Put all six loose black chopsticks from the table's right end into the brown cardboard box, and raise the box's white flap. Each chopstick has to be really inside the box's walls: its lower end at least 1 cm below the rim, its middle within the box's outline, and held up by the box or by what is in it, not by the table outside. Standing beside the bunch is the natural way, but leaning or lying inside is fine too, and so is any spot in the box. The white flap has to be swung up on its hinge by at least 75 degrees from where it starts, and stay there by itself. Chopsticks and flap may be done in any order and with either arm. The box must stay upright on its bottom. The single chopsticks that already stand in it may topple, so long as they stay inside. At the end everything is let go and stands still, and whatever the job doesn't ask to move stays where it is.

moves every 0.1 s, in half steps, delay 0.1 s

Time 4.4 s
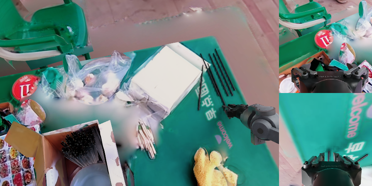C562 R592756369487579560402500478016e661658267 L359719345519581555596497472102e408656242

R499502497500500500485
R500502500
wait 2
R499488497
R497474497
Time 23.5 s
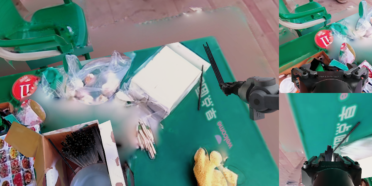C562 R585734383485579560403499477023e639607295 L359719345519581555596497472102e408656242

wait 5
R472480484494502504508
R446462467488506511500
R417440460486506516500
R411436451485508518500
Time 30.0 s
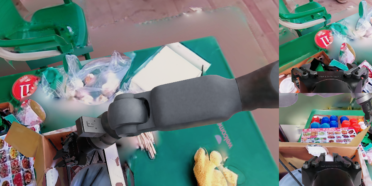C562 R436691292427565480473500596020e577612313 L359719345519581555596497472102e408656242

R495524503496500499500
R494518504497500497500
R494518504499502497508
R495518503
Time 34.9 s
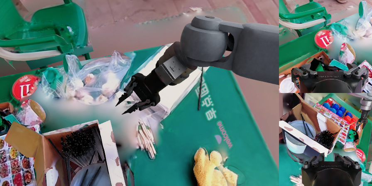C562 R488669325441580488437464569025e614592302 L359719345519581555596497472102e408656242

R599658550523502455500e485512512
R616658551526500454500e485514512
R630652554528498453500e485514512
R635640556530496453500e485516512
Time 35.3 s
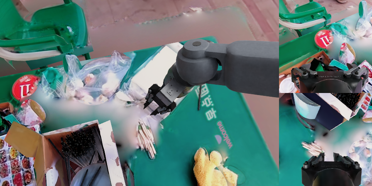C562 R512701338471595507427473563025e611594304 L359719345519581555596497472102e408656242

R636624554532492454500e483516513
R635606551532488456500e483518513
R625588548531484458500e484518511
R611570546532482462500e484518511
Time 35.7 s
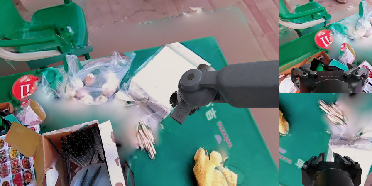C562 R539721352501595532415484550025e608597306 L359719345519581555596497472102e408656242

R596556536528480467500e484516509
R581544529524480472500e484514509
R565534526521480475500e487514508
R549526518517482480500e489514509
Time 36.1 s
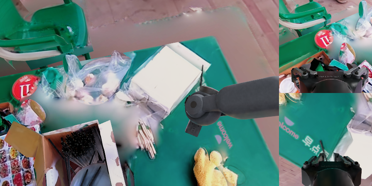C562 R556729361514585551406494535025e605600308 L359719345519581555596497472102e408656242

R536520512513484485500e489512507
R523516506509488491500e492508504
R513512500504494493500e494508504
R503508497e497506503
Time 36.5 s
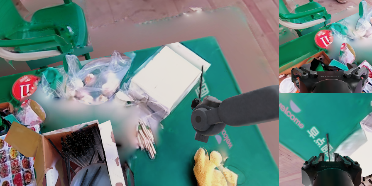C562 R561732363516579559404500526025e604601309 L359719345519581555596497472102e408656242

R499504496
hold
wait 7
R501524504
R503548509
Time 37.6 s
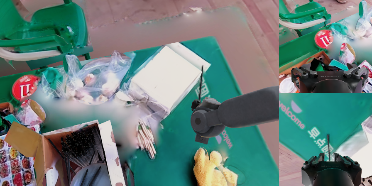C562 R561734363516579559404500526025e603604310 L359719345519581555596497472102e408656242

R506562513
R508560515
R506560515e503556511
R506560515e505560510
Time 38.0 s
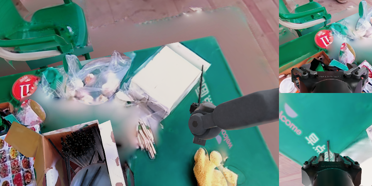C562 R562745365516579559403500526025e601612312 L359719345519581555596497472102e408656242

R508552509
R504540508
R499526508
R500520506
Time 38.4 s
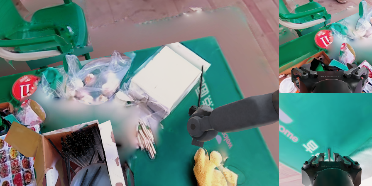C562 R563754366517579559404501526025e601621314 L359719345519581555596497472102e408656242

R500512506e513520500
R501508504e517520499
R502506501499502502475
R502502501499500502475
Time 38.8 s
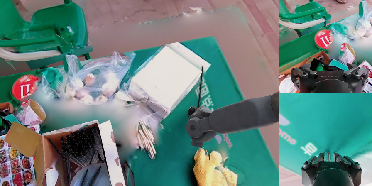C562 R562756367516579559404500526016e602624314 L359719345519581555596497472102e408656242

R502502501500500500485
hold
hold
hold
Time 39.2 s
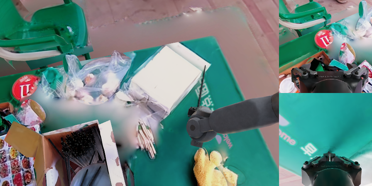C562 R562756367516579559404500526005e603623314 L359719345519581555596497472102e408656242

R504486501
R502472501
R501440503
R499418502
R496392505
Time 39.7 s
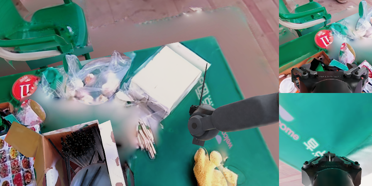C562 R563747367517579559404501527005e606617312 L359719345519581555596497472102e408656242

R497378503e547426472
R496420505e536458480
R495472503
hold
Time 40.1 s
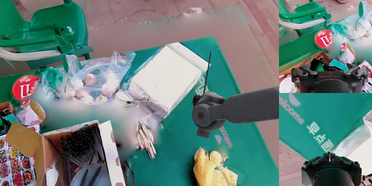C562 R563732367516579559404500526005e611607309 L359719345519581555596497472102e408656242

hold
hold
R485478489494504511508
R469456479489508522500
R449430477488512530500
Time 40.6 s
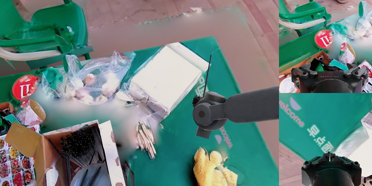C562 R560728364513583555405495530005e615606307 L359719345519581555596497472102e408656242

R442422472485514533500
R437416466485514533500
R440414465489514534500
R438416458488514536500
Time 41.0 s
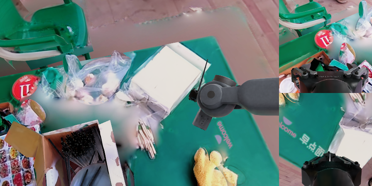C562 R549713357498590544412477541005e625603302 L359719345519581555596497472102e408656242

R439414454486514535500
R439410456487514534500
R439408454489514534500
R439408454488512536500
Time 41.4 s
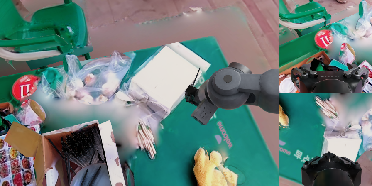C562 R537697346480591535425463554006e634602297 L359719345519581555596497472102e408656242

R438408452486512535500
R439406456486512535500
R436406458486510535500
R436406458484510535500
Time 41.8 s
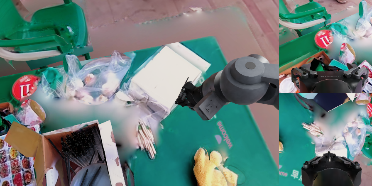C562 R524679336460588527440453565006e640603293 L359719345519581555596497472102e408656242

R434404457484508535500
R432408458484508535500e508492490
R432410458484508535500e505488491
R431410460485506533500
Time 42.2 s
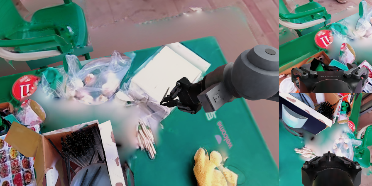C562 R510661326440578518457449575006e642604292 L359719345519581555596497472102e408656242

R429410460485506533500
R424416462484506530500
R420420461482504530500e477480511
R414426461482502528500e466470514
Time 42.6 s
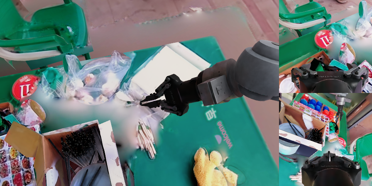C562 R494643317424564511472452583006e639604293 L359719345519581555596497472102e408656242

R412430466484502524500
R422446470485500518500
R432460475487500515500e457472515
R437468479487500513500e459464509
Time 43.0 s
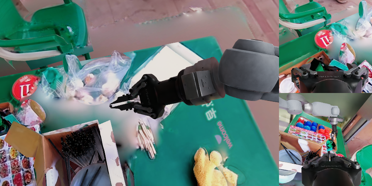C562 R479632310416554504478459589006e631600297 L359719345519581555596497472102e408656242

R457478490494500506500
R456484487492500506500
R441482480487500506500
R431484473485500508500e445470513
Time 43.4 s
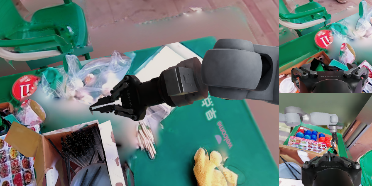C562 R468628306413550500480465592006e624595299 L359719345519581555596497472102e408656242

R453488484490500505500e462464500
R455504489491502501500
R442512485485502499500
R433520473484500499500
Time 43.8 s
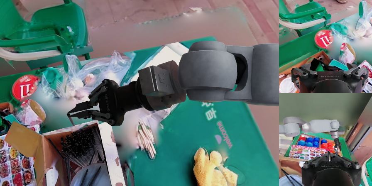C562 R457628301412548495481474595006e614591302 L359719345519581555596497472102e408656242

R454510487489502501500e453480503
R461524489491502497500e456476500
R458542494490504492500
R451554490488502492500
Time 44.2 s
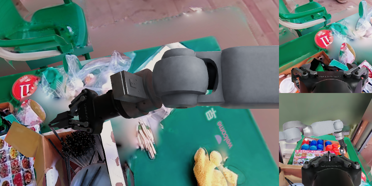C562 R448633298413549492481483597006e604590304 L359719345519581555596497472102e408656242

R466540495492502493500
R474544502494504494500e461494502
R473556506494504492500e459496503
R473572506495504490500
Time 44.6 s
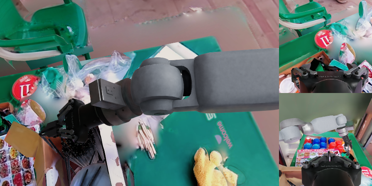C562 R441644297416553490482489598006e595591306 L359719345519581555596497472102e408656242

R481548506496504494500
R485550506496502494500
R484558509496502492500
R482576511497504491500
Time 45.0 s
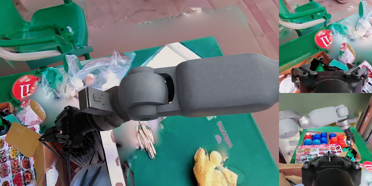C562 R438655298418557490483493598006e588593307 L359719345519581555596497472102e408656242

R487552508498504493500
R491552508497502495500
R489562513497504495500
R489578513496504492500
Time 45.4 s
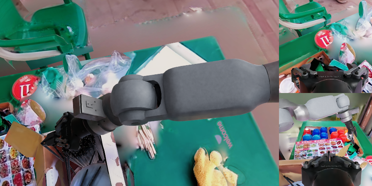C562 R435667299421560490485496599006e582598309 L359719345519581555596497472102e408656242

R491552508500502494500
R492552510500504494500
R492564512500504494500
R494576511498504493500e479550512
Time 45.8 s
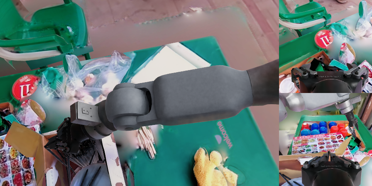C562 R434679300423564491486497599006e578603310 L359719345519581555596497472102e408656242

R495552509e488544511
R494542506497504497500
R492538506499504496500
R494538504
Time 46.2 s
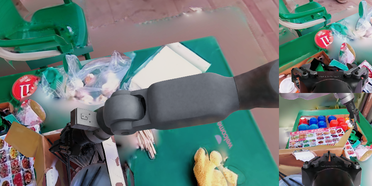C562 R433689301425566492488499599006e575609312 L359719345519581555596497472102e408656242

R497532503499502496500
R496526505
R496520505e496526505
R498518506501502498500e498526506
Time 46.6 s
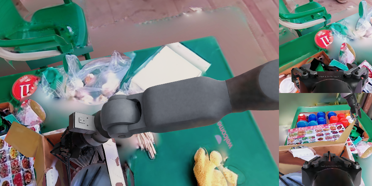C562 R432694301427567492488499599006e572612312 L359719345519581555596497472102e408656242

R498514506
R496512505
R497514503501502498500
R497512503
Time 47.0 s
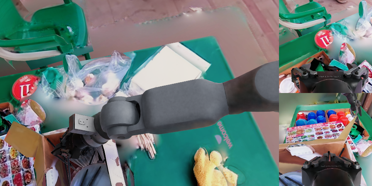C562 R432697302427568492489499599006e572615312 L359719345519581555596497472102e408656242

R499506502
R499502504
hold
hold
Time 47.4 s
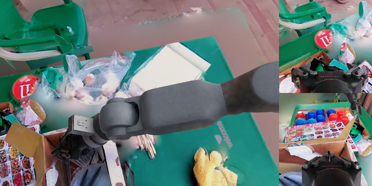C562 R431698302427568493489499599006e571616312 L359719345519581555596497472102e408656242

hold
hold
R502502501501500498514
R502502501501500498514
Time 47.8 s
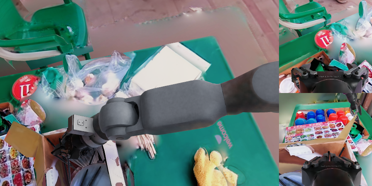C562 R432698302428569493490500599009e571616312 L359719345519581555596497472102e408656242

R499500502500500500511
hold
hold
hold
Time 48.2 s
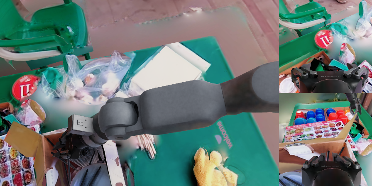C562 R432698302428569493490500599019e573614312 L359719345519581555596497472102e408656242

hold
R523462501
R547426505
R567416514502498507500
R580434514500496513500
R584460513497498514489
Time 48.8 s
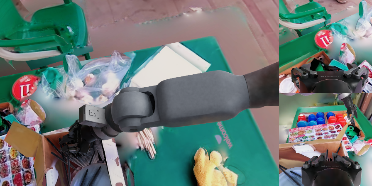C562 R444685304425565492489499599019e586609312 L359719345519581555596497472102e408656242

R576474513497498516489
R573484508497496516492
R552492507497498509500
R553500505497498509500
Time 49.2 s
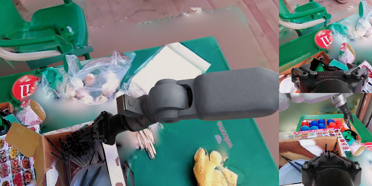C562 R457680308419558490487500599006e605610311 L359719345519581555596497472102e408656242

R561498506497496514500
R573506514496498513500
R570506511497496516500
R566508509497496516500
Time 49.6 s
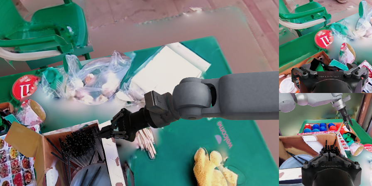C562 R470679309413548486484499599006e619614308 L359719345519581555596497472102e408656242

R558510509496498511500
R542506506497500508500
R531508502497500508500
R525510500497498509500
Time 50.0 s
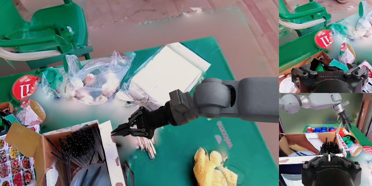C562 R479680311410541485483499599006e629618304 L359719345519581555596497472102e408656242

R523512501497498508500
R520510504
R516508503499500504500
R515506501498498506500
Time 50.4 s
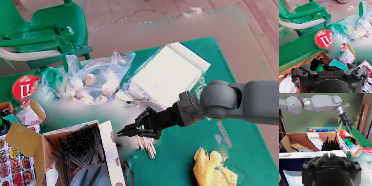C562 R483682311409537483482500598006e632621302 L359719345519581555596497472102e408656242

R516510501498498506500
R515508505
R511508504499500502500
R506502502
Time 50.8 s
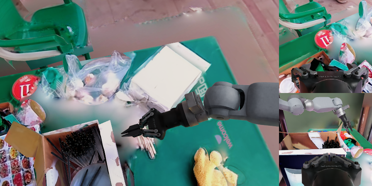C562 R485683312408534482481500598006e634622302 L359719345519581555596497472102e408656242

hold
hold
hold
R497516503
R496532507503502499500
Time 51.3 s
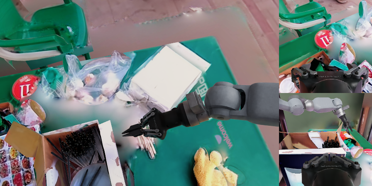C562 R485684312408534482481500598006e634624302 L359719345519581555596497472102e408656242

R489546503
R482546496
R473540491
R469530492
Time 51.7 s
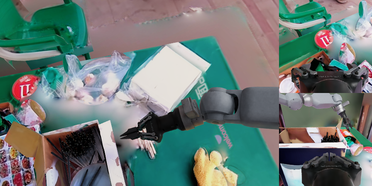C562 R482693312408535483482499598006e630626304 L359719345519581555596497472102e408656242

R467508491
R467492491
R476470496
R484458497
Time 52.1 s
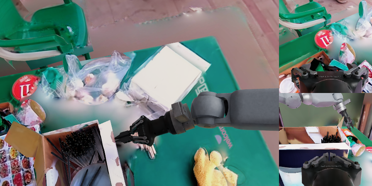C562 R477693310408535483482500598006e626627306 L359719345519581555596497472102e408656242

R484452497
R481454494
R477468492
R479478493
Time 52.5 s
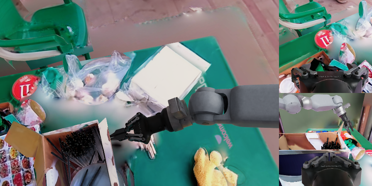C562 R473685309408535483482499598006e625624307 L359719345519581555596497472102e408656242

R483488494
R486490497
R486492497
R486494497
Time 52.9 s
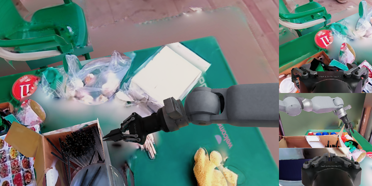C562 R471684308408535483481499598006e623624308 L359719345519581555596497472102e408656242

R484496497
R486496497
R492498499
R496498501
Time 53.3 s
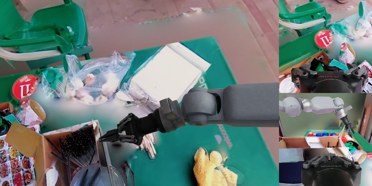C562 R469683308408535483481499598006e621623308 L359719345519581555596497472102e408656242

hold
hold
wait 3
R521488507500500500540
R540476513500500500540
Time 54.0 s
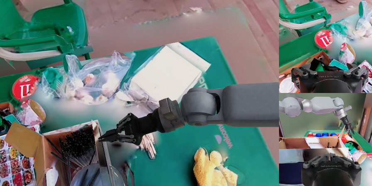C562 R470683308408535483481499598016e622623308 L359719345519581555596497472102e408656242

R534478513500500500540
R535456508500500500540
R546428507500498500540
R530440510502500501540
